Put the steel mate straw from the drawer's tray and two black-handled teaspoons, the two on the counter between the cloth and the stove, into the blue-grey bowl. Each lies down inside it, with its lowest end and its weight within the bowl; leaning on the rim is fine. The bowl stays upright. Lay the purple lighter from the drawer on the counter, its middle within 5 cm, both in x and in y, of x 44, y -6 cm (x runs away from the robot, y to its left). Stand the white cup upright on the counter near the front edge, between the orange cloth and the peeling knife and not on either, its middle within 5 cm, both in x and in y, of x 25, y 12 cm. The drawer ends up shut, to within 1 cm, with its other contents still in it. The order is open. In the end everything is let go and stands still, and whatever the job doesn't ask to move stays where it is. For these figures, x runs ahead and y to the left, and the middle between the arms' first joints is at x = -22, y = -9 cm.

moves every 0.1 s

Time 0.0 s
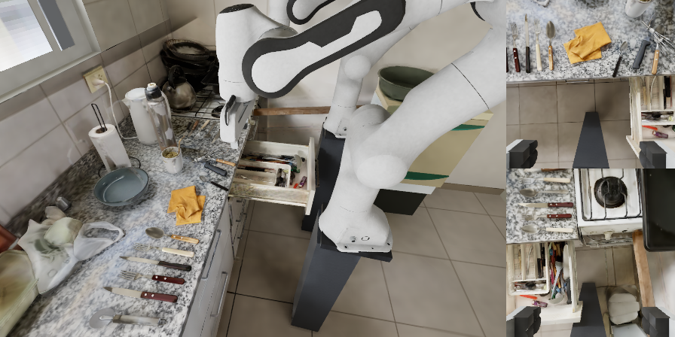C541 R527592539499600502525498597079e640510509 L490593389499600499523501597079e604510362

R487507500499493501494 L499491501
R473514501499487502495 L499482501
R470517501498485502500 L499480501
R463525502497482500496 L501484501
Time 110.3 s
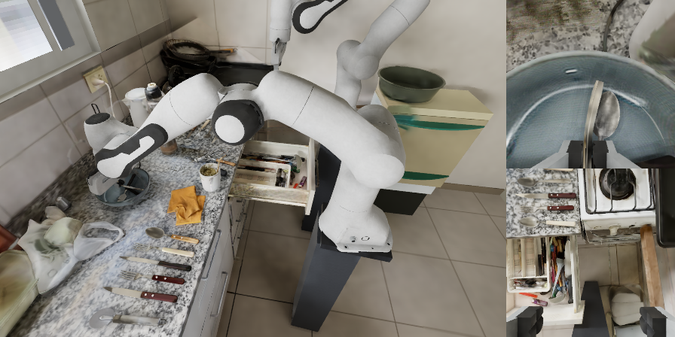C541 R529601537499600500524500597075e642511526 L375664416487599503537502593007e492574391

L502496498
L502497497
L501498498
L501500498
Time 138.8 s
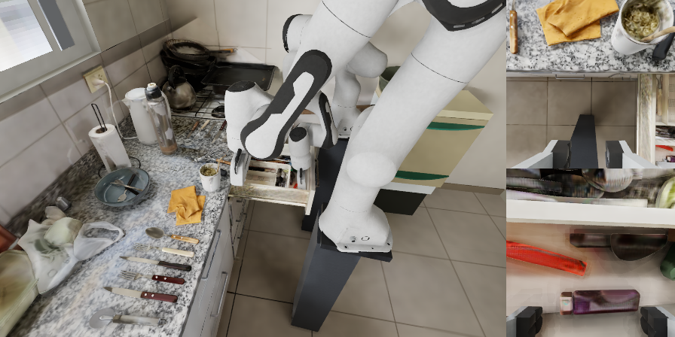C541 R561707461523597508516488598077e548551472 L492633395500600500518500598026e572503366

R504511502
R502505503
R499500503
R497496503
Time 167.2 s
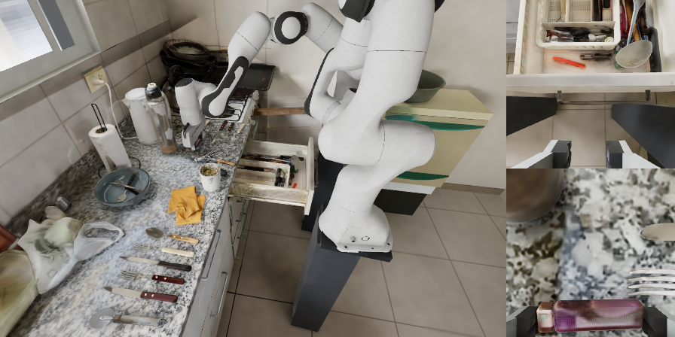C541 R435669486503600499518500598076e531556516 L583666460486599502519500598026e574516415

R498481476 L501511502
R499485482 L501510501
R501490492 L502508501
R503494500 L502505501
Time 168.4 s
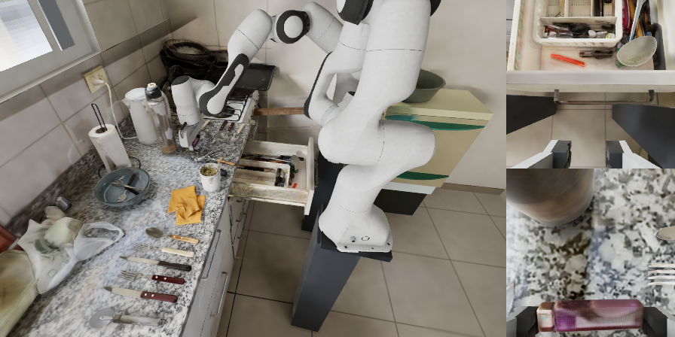C541 R435665481504600499518500598076e531555514 L583669461486599502518501598026e575519419

L500497499
L500497499
L500497499
L500497499
L500497499
L500497499
L500497498
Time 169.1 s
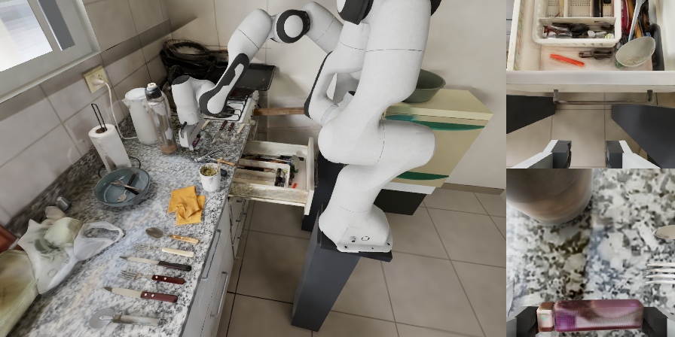C541 R435664481504600499518500598076e531554514 L583669461486599502518500598026e575519418

L500498498
L499499498
hold
hold
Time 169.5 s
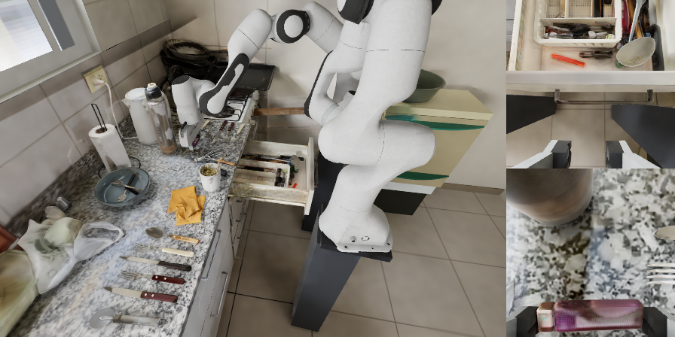C541 R435664481503600499518500598076e531554514 L583668461486599502518500598026e575518418

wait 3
R499506500 L499513500
R498510500 L498525500
R498514500 L498538501
R497518500 L500550502
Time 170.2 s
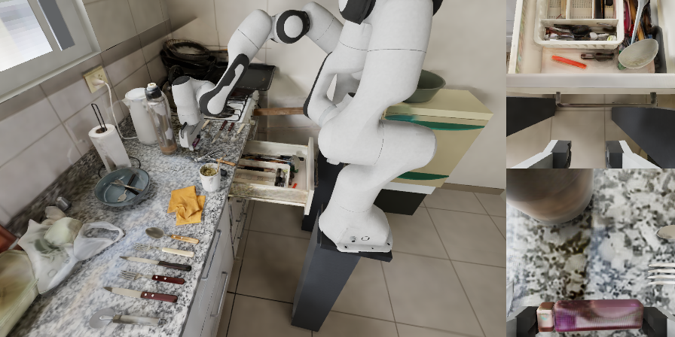C541 R435665481503600499518500598076e531555514 L582671459486599503518499598026e577520420

R496516500 L501558504
R495513500 L501563506
R494511501 L501564507
R494510501 L500564507
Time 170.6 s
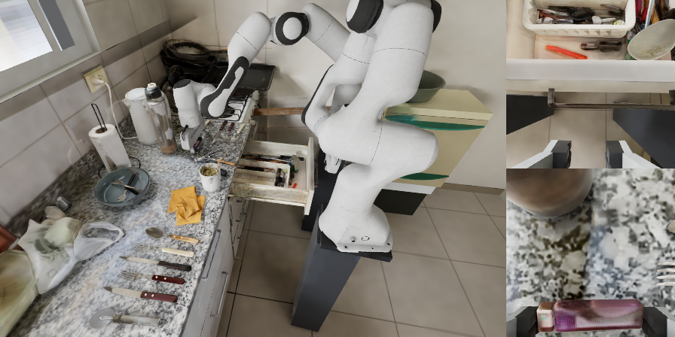C541 R436668481504600499518501598076e531556514 L582683459487599502517500598026e587531429

R493509501501500501514 L499562507
R493508500 L498557507
R493507500 L497548507
R493507500 L497542507
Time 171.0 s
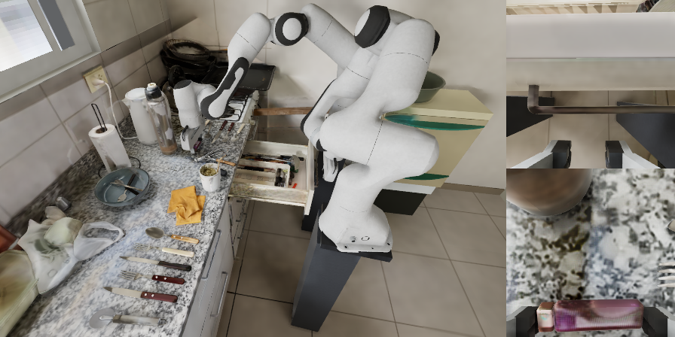C541 R436669481504600498519501598077e530557514 L582695459486599501519501598026e597544436

R493507500 L498536507
R493507500 L498532507
R494506499 L498529506
R496504498 L499527506
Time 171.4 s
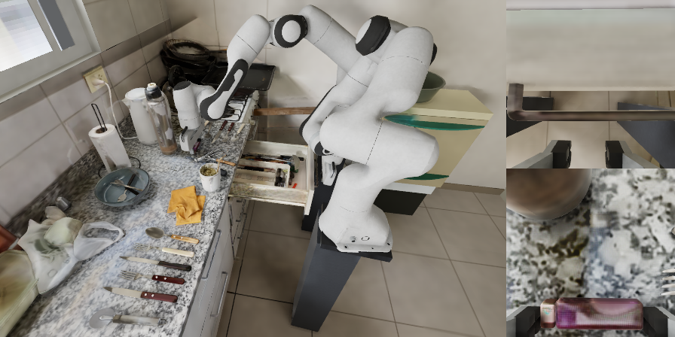C541 R434670481503600499519501598077e530558514 L582700460486599501519501598026e600551438

R498503499 L499526505
R498503500 L499522505
R498503500 L499519505
R499504500 L499517504
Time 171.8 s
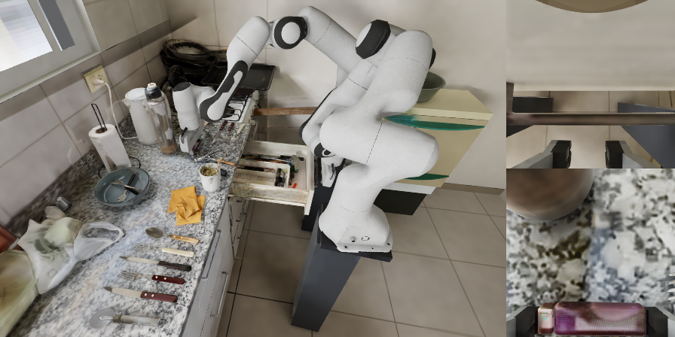C541 R434671481503600499519500598077e530559513 L582702460486599501518502598026e601554439

R500505500 L499515504
R500505500 L499514504
R500505500 L499514504
R500505500 L499514502
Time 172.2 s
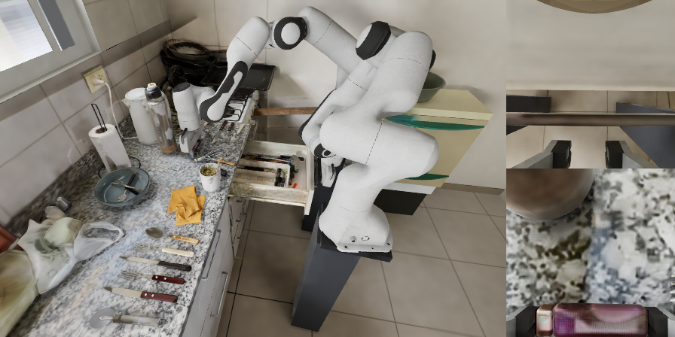C541 R434672481503600499519500598077e530560513 L582703461486599502517500598026e602555439

R500505500 L498512500
R500505500 L498509499
R500505500 L498504499
R500505500
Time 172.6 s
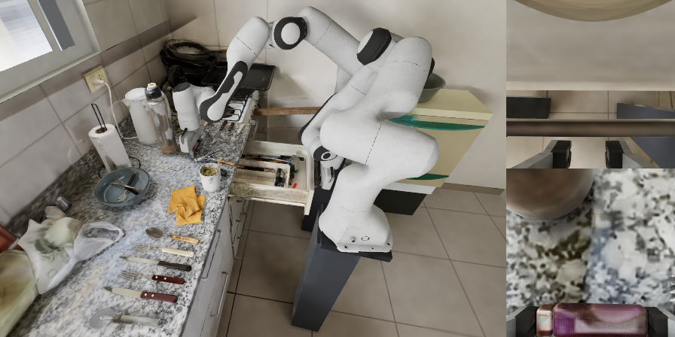C541 R434672481503600499519500598077e530560513 L581707461486599502518501598026e604559440

R500505500 L499496501
R500505500 L500495501
R500505500 L501495500
R500505500 L501496500
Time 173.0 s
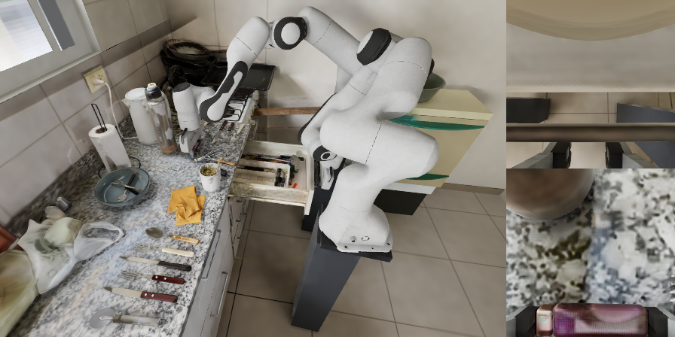C541 R434672481503600499519500598077e530560513 L581707461486599502519500598026e604559440

R500505500 L501496500
R500505500 L501496500
R500505500 L501496499
R500505500 L501496499
R500505500 L501496499
R500505500 L500497498
R500505500 L500498497
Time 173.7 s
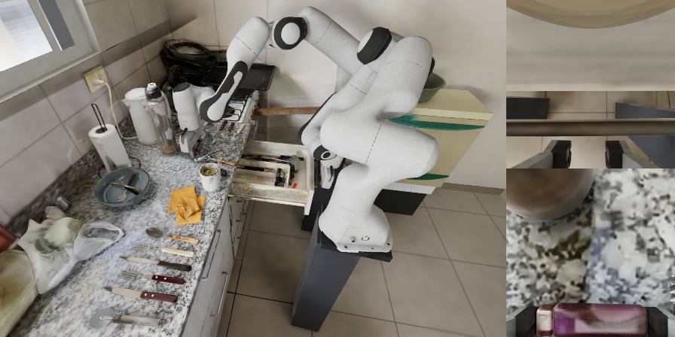C541 R434672481503600499519500598077e530560513 L582706462486599503519500598026e604559440

R500505500 L499499497
R500505500 L499500497
R500505500
R500505500
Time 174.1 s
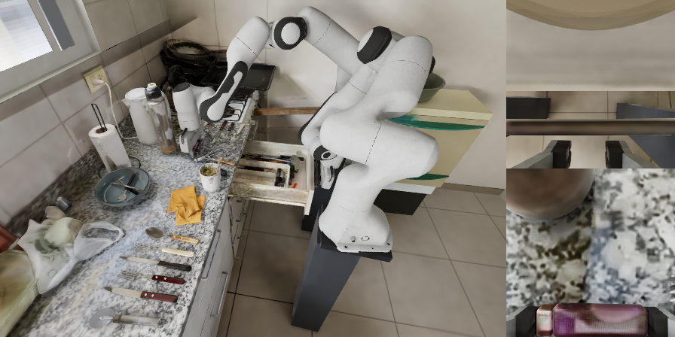C541 R434672481503600499519500598077e530560513 L581706461486599502518500598026e604558440

R500505500
R500505500
R500505500
R500505500
R500505500
R500500500 L495500502
R500495500 L490500503
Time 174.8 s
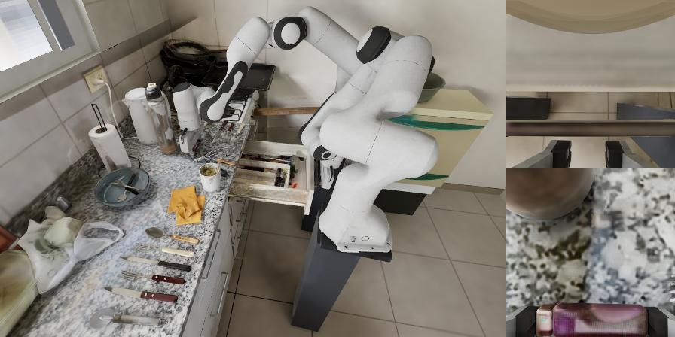C541 R434672481503600499519500598077e530560513 L581706461486599502518501598026e603558440

R500490501 L485500504
R500485501 L481500504
R501486501 L477500506
R503487501 L474500506
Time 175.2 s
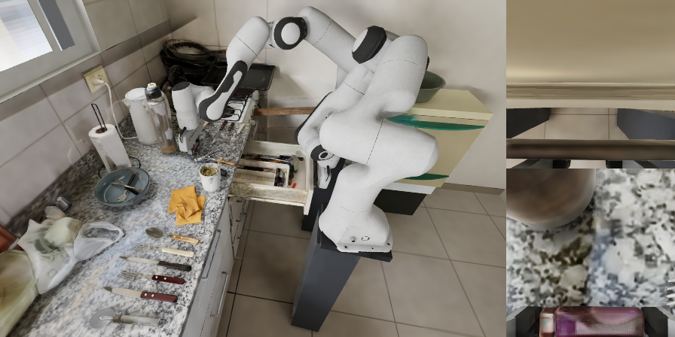C541 R433671481502600499519501598077e530560513 L577706461486599501518501598026e600558441

R505489501 L462500509501500502500
R506490501 L450500510502500504500
R506490501 L454501510502501504500
R506490501 L447501511502501507500
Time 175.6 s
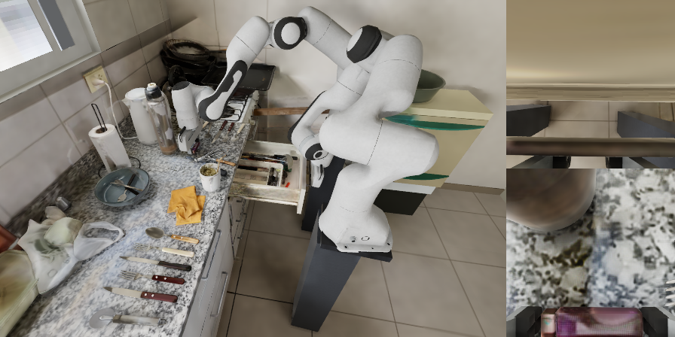C541 R432670481501600499519501598077e530559513 L569705463484599502518501598026e596558443

R506491501 L445503511503501508500e498517506
R507493501 L444505511503501510500
R507496500 L441505511503501511500
R507499500 L439505511503501512500
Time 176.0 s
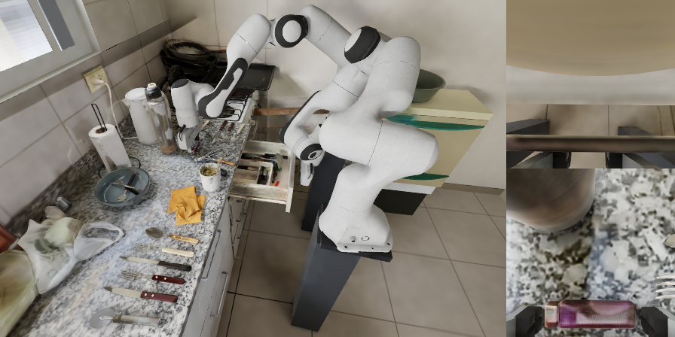C541 R433668481502600500518500598077e530558513 L556705465476597503517501598026e595560444

R505500500 L439505512503501512500
R503501500 L438506513503501513500
L438506513503501513500
L439506513503502513500
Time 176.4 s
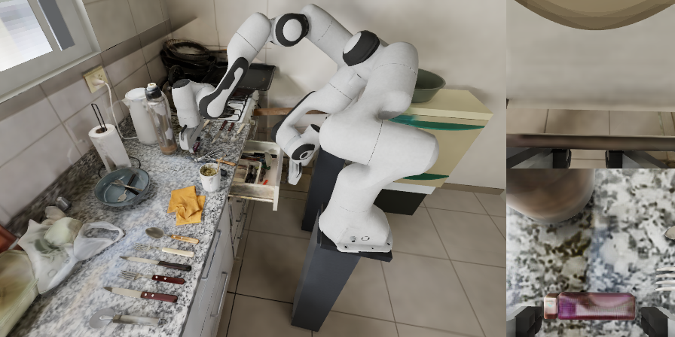C541 R434668481503600500518499598077e531557513 L541705468467594504516501599026e594564445

R498500501 L439505513503502513500
R498500501 L439505513503502514500
R498500501 L439505513504503514500
R498500500 L439505513504503514500
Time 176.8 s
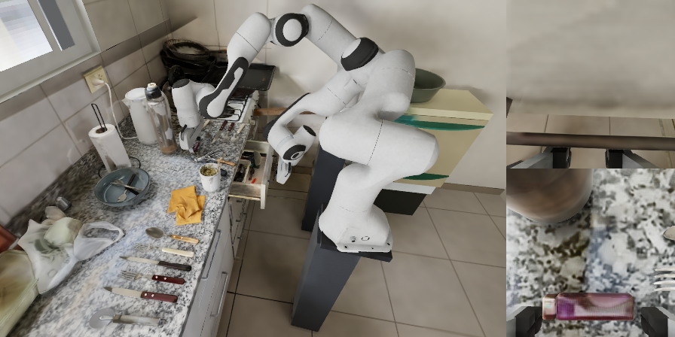C541 R434668481503600500518499598077e531557513 L527705470458591506515501599026e594571447

L438505513503504514500e505546504
R498500499 L439505513503504514500e502545503
R498500499 L439504513502504513500
R498500499 L439504513502503511500
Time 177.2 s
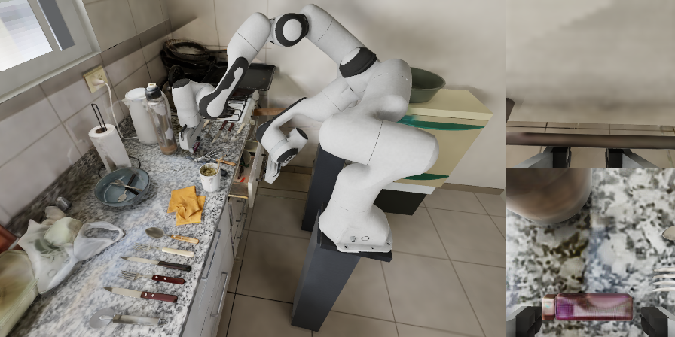C541 R434668482503600500518500598077e531557513 L512705473448585508516501599026e593578448

R498500499 L450504512502503508500
R498500499 L449504512502502506500
R499501499 L450504512501503504500
L460504511501503503500
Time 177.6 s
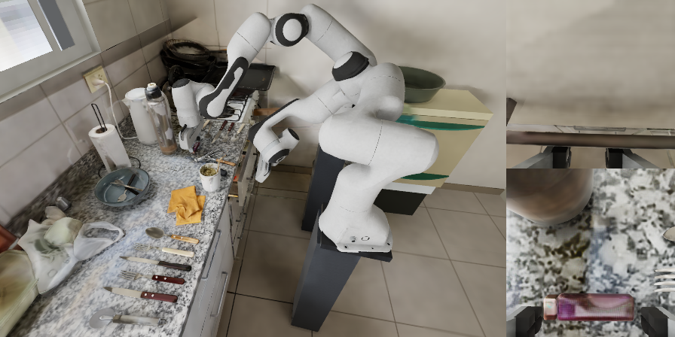C541 R434668481503600500518500598077e531557513 L501705475445583508515501599026e588582450

L463504510501503502500
L466504510501503502500
L469504509501504502500
L471504509500504502500
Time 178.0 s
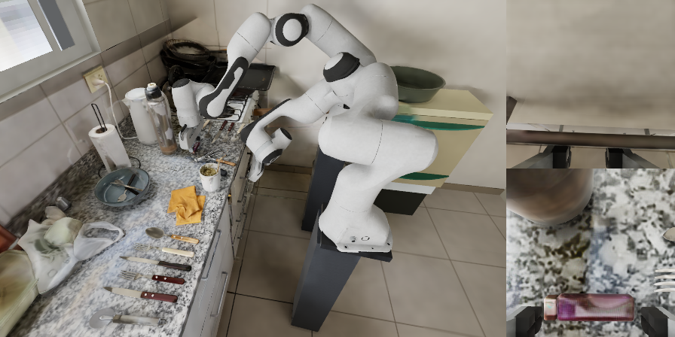C541 R434668481503600500518500598077e531557513 L494705476445583508514500599026e581582451

L476504508500504502500
L478504507500504502500
L480504507500504502500
L481504507499504503500
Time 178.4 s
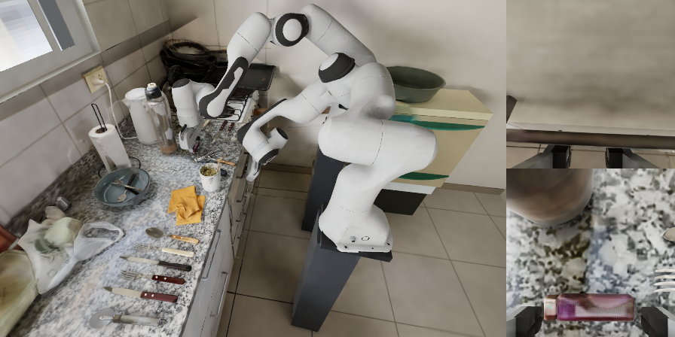C541 R434668481503600500518500598077e531557513 L491705477445583508514499599026e577583451

L482504507499505503500
L481504507499505503500
L481504507499505502500e489511501
L480504507499504502500e488511501
